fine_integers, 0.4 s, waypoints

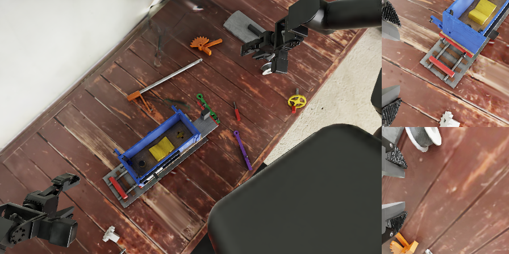R 366 -526 58, 39 10 -92, 70 62 36, 40. L 436 267 199, 4 -32 -95, -45 84 -30, 69. Camera 180 48 953, 18 -20 -96, -75 -66 0
36564,-52578,5753,11980,25318,3737,4029,43561,26739,19913,7237,-29747,5053,6945

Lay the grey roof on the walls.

37525,-60837,7232,5988,25751,1257,3964,45450,30700,20729,11842,-25890,7162,6972
